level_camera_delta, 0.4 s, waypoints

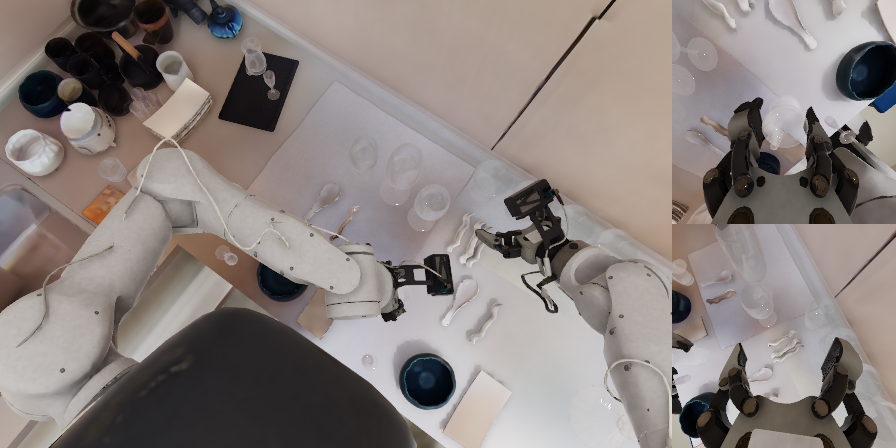R 307 755 218, -38 65 66, 87 0 50, 109. L 120 828 84, 40 91 3, 8 0 -100, 52. Camera 955, 0 97 26, 100 0 0

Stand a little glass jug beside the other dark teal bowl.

R500500500500500500501 L535523452501505500476
